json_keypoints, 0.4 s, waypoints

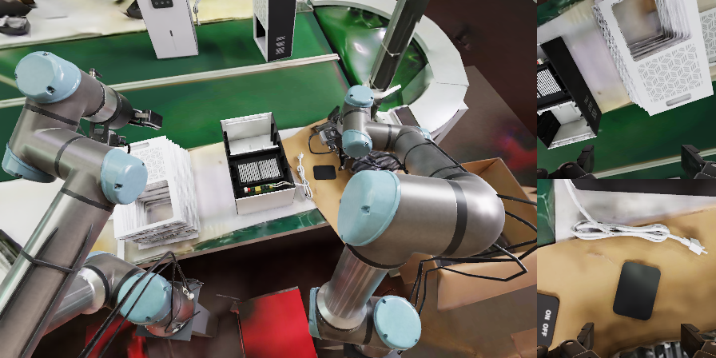R 537 -200 95, 0 0 -100, 94 34 0, 87. L 376 360 412, 47 -1 -89, 2 100 0, 88. Camera -91 6 1000, 50 3 -87, 9 -100 1
{"right": {"points": [536.5, -199.8, 215.3, 486.2, -218.5, 95.3, 587.0, -181.5, 95.3]}, "left": {"points": [320.5, 360.8, 518.5, 377.3, 413.5, 412.2, 375.4, 306.0, 412.3]}}

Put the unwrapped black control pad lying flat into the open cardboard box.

{"right": {"points": [532.3, -171.0, 131.6, 479.1, -177.7, 11.6, 585.7, -164.6, 11.6]}}
